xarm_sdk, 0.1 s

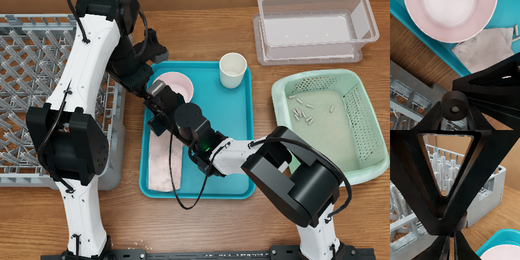R 385 141 134, 70 70 -16, 71 -70 3, 4. L 392 157 158, -13 -11 -99, -70 -70 17, 21. Camera 9 19 868, 36 1 -93, -2 -100 -1
right.set_servo_cartesian([384.9, 141.5, 133.8, 169.9, -80.4, 55.1])
right.set_gripper_position(38)
left.set_servo_cartesian([391.5, 156.6, 157.9, 170.2, 0.7, -45.0])
left.set_gripper_position(192)

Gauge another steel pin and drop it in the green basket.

right.set_servo_cartesian([382.8, 139.7, 116.7, 173.0, -76.8, 52.1])
right.set_gripper_position(0)
left.set_servo_cartesian([391.8, 157.7, 157.9, 170.6, 0.7, -45.2])
left.set_gripper_position(0)
